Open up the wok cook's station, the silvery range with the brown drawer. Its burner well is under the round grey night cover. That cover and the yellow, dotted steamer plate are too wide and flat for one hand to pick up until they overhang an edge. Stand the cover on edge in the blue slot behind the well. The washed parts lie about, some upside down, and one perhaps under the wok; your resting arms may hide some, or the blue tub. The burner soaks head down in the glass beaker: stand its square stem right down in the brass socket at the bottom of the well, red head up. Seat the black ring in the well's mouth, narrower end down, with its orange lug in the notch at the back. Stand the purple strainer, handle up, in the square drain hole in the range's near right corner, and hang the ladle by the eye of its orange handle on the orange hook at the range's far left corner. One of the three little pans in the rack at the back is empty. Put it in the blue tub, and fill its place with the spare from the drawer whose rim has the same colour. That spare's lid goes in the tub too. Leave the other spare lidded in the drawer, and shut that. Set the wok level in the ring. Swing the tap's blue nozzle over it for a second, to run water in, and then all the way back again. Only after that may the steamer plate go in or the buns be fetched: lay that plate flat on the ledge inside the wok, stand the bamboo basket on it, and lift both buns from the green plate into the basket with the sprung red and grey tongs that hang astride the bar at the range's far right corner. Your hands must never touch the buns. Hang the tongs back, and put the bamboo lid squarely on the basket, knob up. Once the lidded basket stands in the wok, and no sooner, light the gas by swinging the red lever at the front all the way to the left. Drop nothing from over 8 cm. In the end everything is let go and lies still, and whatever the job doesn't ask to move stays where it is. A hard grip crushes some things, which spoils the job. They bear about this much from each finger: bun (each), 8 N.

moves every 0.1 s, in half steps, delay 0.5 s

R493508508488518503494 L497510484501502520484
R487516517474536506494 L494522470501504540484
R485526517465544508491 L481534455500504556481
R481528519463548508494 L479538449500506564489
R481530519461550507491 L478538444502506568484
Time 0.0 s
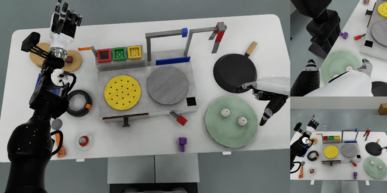C572 R567673294443570457451513586096e619615230 L432651378536430561464550579101e422648263

R479530517459550507494 L476536444504506568489
R481530519461550507491 L478536442506510567495
R479528519461550509494 L476536440506510567500
R479526521463550510491 L476538438508512565494
R477526521463548508494 L478538434508514565494
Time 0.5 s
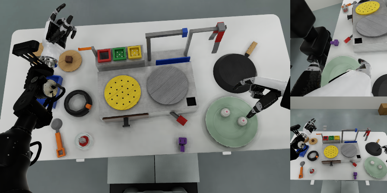C572 R564677300424555466483534592084e619616231 L432658368565451558451531581071e409647256

R477526521461548509491 L478540432510516565491
R475524520461550509494 L479536430512518563494e463472459
R475526520463550508491 L479536430512520563500e467474460
R473524520463548510494 L477540428512520561500
R474526522461550509491e479490549 L477542424512524561494
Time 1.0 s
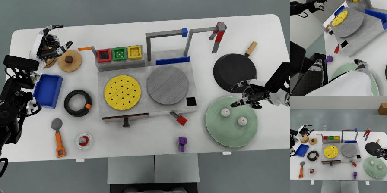C572 R560684306409540490520564574070e618619234 L429668353588495548452495587059e394639247

R476522527463550510494e472478554 L479540424512526559494
R473506540469548508491 L479536422514528557491
R473508538469548508494 L481536421514530557494
R476516528467544508491 L481536417512532557492
R478518525470542506494 L479534416510534555494
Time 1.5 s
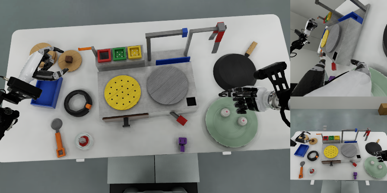C572 R555692311408534521540587530055e616622241 L426679335584542533481464592050e386631239

R485506517484522503500 L478534412511540551500e487472461
R490502505 L480534408509542549500e489476459
L478540400505544544494
Re491476507 L479538398505548542494
Re491472509 L481538399503548542500
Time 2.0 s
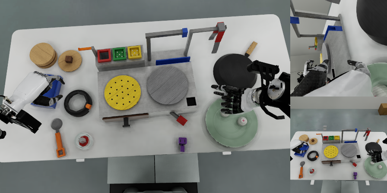C572 R551697318422539548536592483040e609619252 L422690313560578519529456585034e381621231

R497486512 L484534403503548540500
L487524425502538530500
R504506494 L490518443502528524500
R502504498e491476507 L494508472501514512500
Re491478507 L499500492
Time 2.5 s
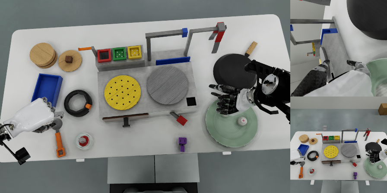C572 R549699318424541550534591476038e606618256 L417701288527596506576474559027e379615223

R495490508
hold
R504506494
R502504496
hold
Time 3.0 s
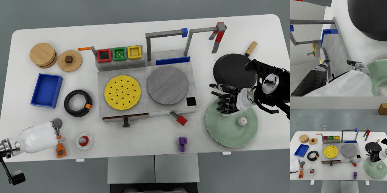C572 R549698319424541551534591476038e605615257 L415706273508600503593492536027e378611219

hold
hold
hold
L500518500
L500538500
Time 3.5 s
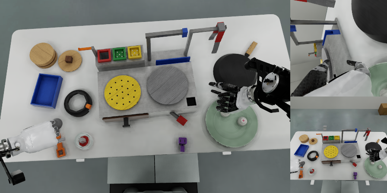C572 R549698319424541551534591477038e605614257 L415706273508600503593492537027e379611219

L502544496500502500500
L504536496
L504526496
L504518496
L502510496500500500475
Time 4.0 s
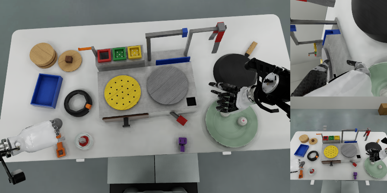C572 R549698319424541551534591477038e605614257 L414708274507600503593492537027e379611220

L502506496500500500475
L504502496500500500491
L504502496500500500491
L502502496500500500491
L498502496
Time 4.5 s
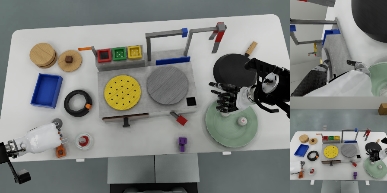C572 R549698319424541551534591477038e605614257 L414714273507600504593492536020e379616223

L500502498
hold
hold
L500476498
L500450498
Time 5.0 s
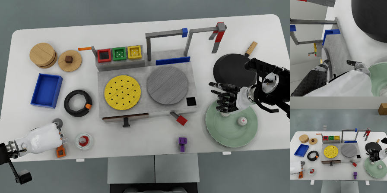C572 R549698319424541551534591477038e605614257 L415715273507600504593492537013e379615223

L500432534499488492491
L500434564497476486491
L504444596493464478491
L507452615490456473491
L514456621488456467491
L518454617486456463491
L521454610485456461491
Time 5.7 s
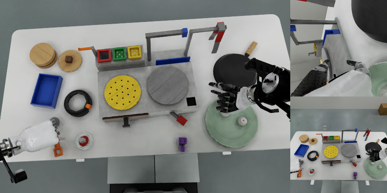C572 R549698319424541551534591477038e605614257 L415706275510599501590490543013e379612221

L523452604485456461491
L526454596483458459491
L528454594483460457491
L528462588481460455491
L530468586481462455491
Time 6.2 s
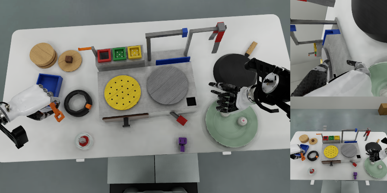C572 R549698319424541551534591477038e605614257 L416695302537593498560478577013e380617229

L531482580481464453491
L535492576479466451491
L536510568477468450491
L538518565479470449491
L535522552483474455491
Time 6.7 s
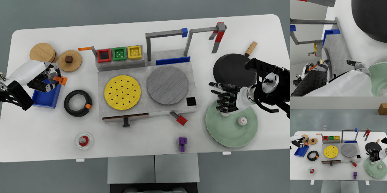C572 R549698319424541551534591477038e605614257 L422685325569572504517479596013e385624239

L533522544484478463491
L520510525491488479491
L511502509499498492491
L500496504
L500494504
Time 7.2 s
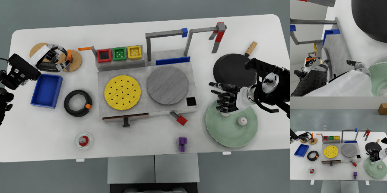C572 R549698319424541551534591477038e605614257 L428685343591538518482498598013e393635248

L502494504
L502494504
L502496504
L502496502
L502496502
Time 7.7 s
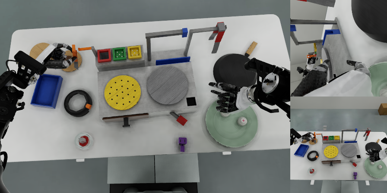C572 R549698319424541551534591477038e605614257 L431687347593528522475507597013e398640251

hold
hold
hold
hold
L508502501498500500491
L516504501494502500491
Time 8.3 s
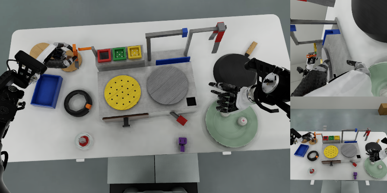C572 R549698319424541551534591477038e605614257 L432687347594527522475506597013e398640251

L520506501
L522506501
L522508501
L520508499
L518508499
L518510499
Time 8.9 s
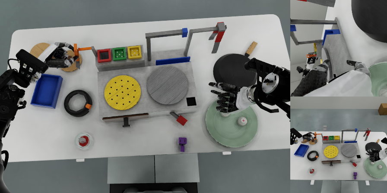C572 R549698319424541551534591477038e605614257 L433687348594527521476508597013e398640252

L512508499
L506506498
L500504500
L500504500
L500504498
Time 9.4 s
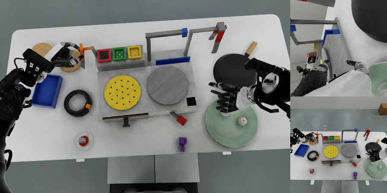C572 R549698319424541551534591477038e605614257 L438688348594528521476508597013e399641252

L502504498
hold
hold
hold
hold
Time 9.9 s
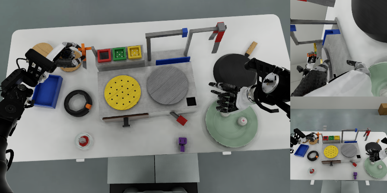C572 R549698319424541551534591477038e605614257 L439689348594528521476508597013e400641252

L500500500500500500527
L500500500500500500527
L500500500500500500518
L500500500500500500505
hold
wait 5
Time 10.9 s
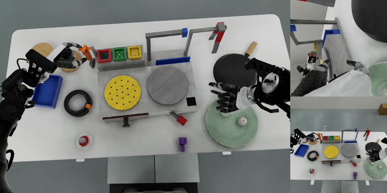C572 R549698319424541551534591477038e605614257 L439689348594528521476509597030e400641252

hold
hold
hold
hold
hold
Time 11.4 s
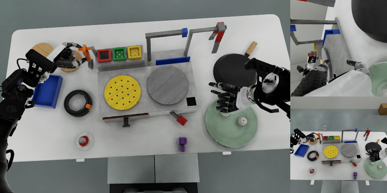C572 R549698319424541551534591477038e605614257 L439689348594528521476509597030e400641252

hold
hold
hold
hold
hold
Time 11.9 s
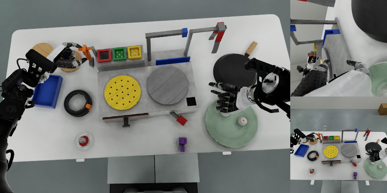C572 R549698319424541551534591477038e605614257 L439689348594528521476509597030e400641252

hold
hold
hold
hold
hold
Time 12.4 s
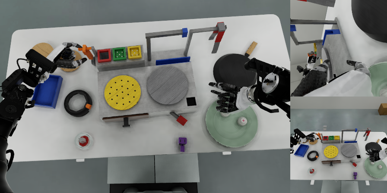C572 R549698319424541551534591477038e605614257 L439689348594528521476509597030e400641252

hold
hold
hold
hold
hold
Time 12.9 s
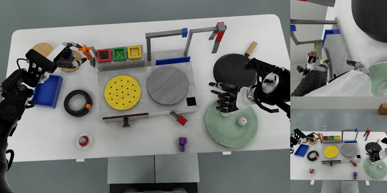C572 R549698319424541551534591477038e605614257 L439689348594528521476509597030e400641252

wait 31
L479494489
L459490477
L461478457504502504500
L478468438506504506500
L511436453511514515515
L536408474517522521515
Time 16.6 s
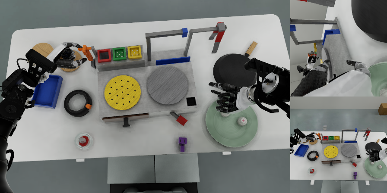C572 R549698319424541551534591477038e605614257 L439689348594527520476509597031e399640252

L559386490523528522521
L561388492525530524516
L571398489526534528515
L581406487530538532510
L593430486532542534513
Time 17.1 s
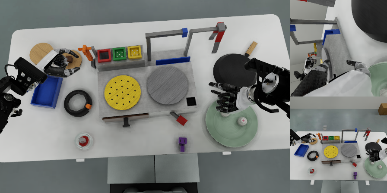C572 R549698319424541551534591477038e605614257 L437680337593533515483502599039e389633244

L599450486534544534510
L605484481532546534506
L605504481532546534500
L603536481530546532509
L601556483530544532509
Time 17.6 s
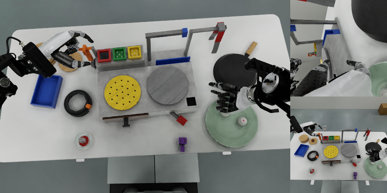C572 R549698319424541551534591477038e605614257 L455657334584555498516480597061e389621247

L591580482526538528512
L583590481523534524509
L571600483519530523506
L567600482517530521500
L553580485513524517500
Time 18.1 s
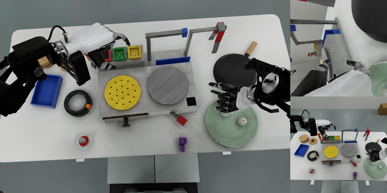C572 R549698319424541551534591477038e605614257 L479659330559580489559467574071e400618258

L543564489509518513500
L522532493506508506500
L508512495
hold
hold
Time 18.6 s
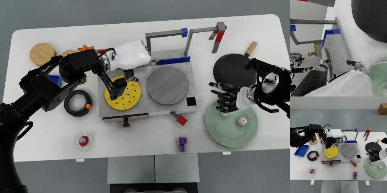C572 R549698319424541551534591477038e605614257 L496682326538592492582470548078e414624267

hold
hold
L498520502
L500540502498502502500
L504538496
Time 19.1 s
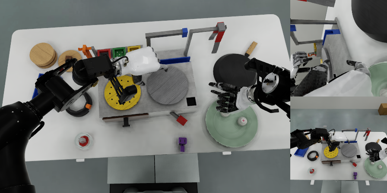C572 R549698319424541551534591477038e605614257 L500688325534594493586472543078e419626269

L508524497
L518510497
L526506498
L534502500
L538500502
L542496501
L542494501
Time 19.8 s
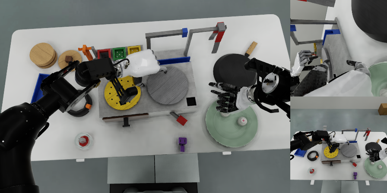C572 R549698319424541551534591477038e605614257 L500694326533594493586473542079e422630270

L540494501
L540496501
L540496501
L542496501
L528496500
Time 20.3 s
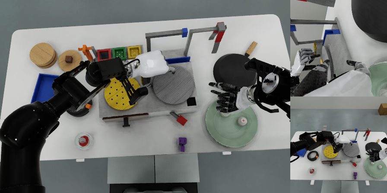C572 R549698319424541551534591477038e605614257 L508695326532594492587474542079e428631271

L514496499
L504496500
L504496500
L504496500
L504496500
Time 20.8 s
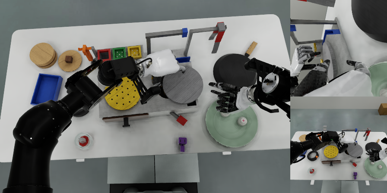C572 R549698319424541551534591477038e605614257 L516695326532594492587474542079e435632272

L502496498
hold
hold
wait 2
R482500503
R464500506
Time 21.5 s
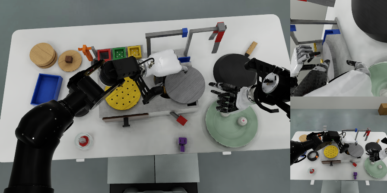C572 R549698319424541551534591477038e605614257 L517695326533594492587473542079e436632272

R454498505
R460500503e474486522
R472500502e475478520
R478492507
R486494505504498500463
R496500500502500500463
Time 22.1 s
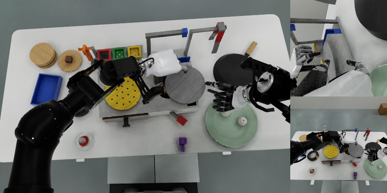C572 R545698320424541551534591477038e603614259 L517694326533594492587473542079e436632272

R498500498500500500492
R500502496498500500492
R500502496498500500492
R500502496
R500502496
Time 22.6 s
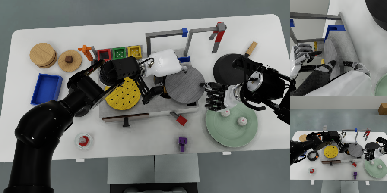C572 R540698321424540551534592478011e599612262 L517694326533594492587473542079e435632272

R500502496
R500502496
R500502496
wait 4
L494478500
L490456499
L463460490484490507494
Re488482507 L438478474467480516494
R500476500502498498492e488462501 L418492467458474523492
R500450506506496494492 L412500462454472525494
R488432525531486490492 L412504462454472525492
R483430541551476483492 L414504462456474523494
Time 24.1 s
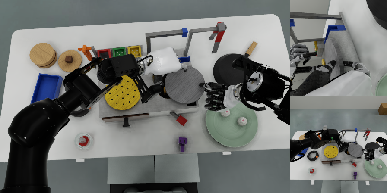C572 R540697320424540551534592478011e599611262 L515690325532594490586475544079e432629272

R479436539555472482493e493462491 L432504469465478520491
R479440539555472480493e488466495 L447504479473482516494
R473440540557470480493 L473504490486492507500
R473448538557470480493 L490502499
R478458535555472480493 Le504486502
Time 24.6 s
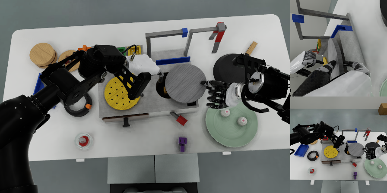C572 R539690321423540550541591491011e598605261 L495689315519589458574515565068e423621271

R476460532555472480493 Le504484502
R478466533553472479493
R478470531553470479493e477502521
R478472533553470479493e472508524
R472468536555470480493
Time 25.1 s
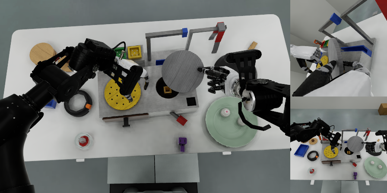C572 R535679330418532547553572544011e596600261 L487690311517582446566531568060e421619270

R476478536555472480493
R480488533553472479493
R480492531549474481493
R482492529545476483493 Le506486500
R489496515525486490493e504534504 Le506486500
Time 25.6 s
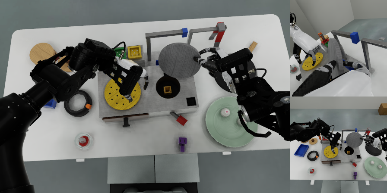C572 R531672337413528540547531583011e592602265 L486690311516583446566531568060e422618271

R494498506508494499493e510518497
R504496504
R502492504
R498490502
R498490502
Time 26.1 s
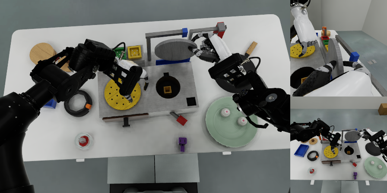C572 R527669344409528532529486595011e588610270 L486690311517582446566531568060e422617271

R498492502
R498494502
R498496502
hold
hold
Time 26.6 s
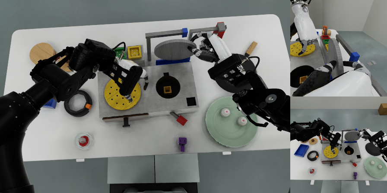C572 R527670344409528531528485595011e589613270 L486690311516583446566531568060e423616271

hold
hold
R500512500494492500493
R500524500490482499493
R506534502494488500493
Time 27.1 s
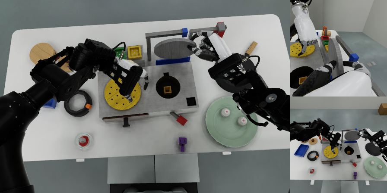C572 R527669345409528531527484595010e589613270 L486690311516583446566531568060e423616271

R504540502e514548495
R500548498e516556493
R514556499496504498493
R512552499
R500542496
R500534498e509542491
R498524498e515538487
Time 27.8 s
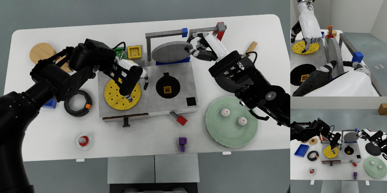C572 R525674345406528521518487597010e590618270 L486690311516583446566531568060e423616271

R512524497
R510514499
R504506498
R502504498
R502504498
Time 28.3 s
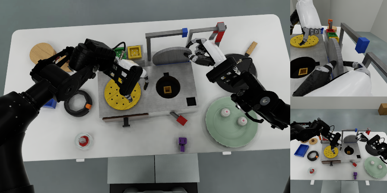C572 R525682345407528522519487597010e591627269 L486690311516583446566531568060e423616271

R502504498
hold
hold
R500502500500500500525
R500502500500500500525
R500502500500500500517
R500498500500500500505
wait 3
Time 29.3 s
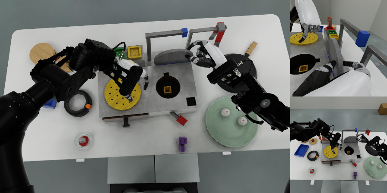C572 R527685345407529523520488597018e592629268 L486690311516583446566531568060e423616271

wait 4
L496518496
L493534491500498502500
L491536491
L492524495
L486514499
L478508499
L468504500
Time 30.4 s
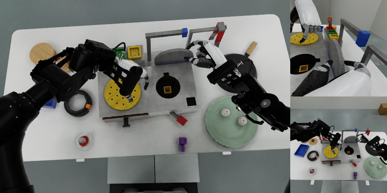C572 R527684345407529522520488597026e592629268 L487691311517583447566531568060e422616271

L464504500
L462504500
L462504500
L462502498
L462502498
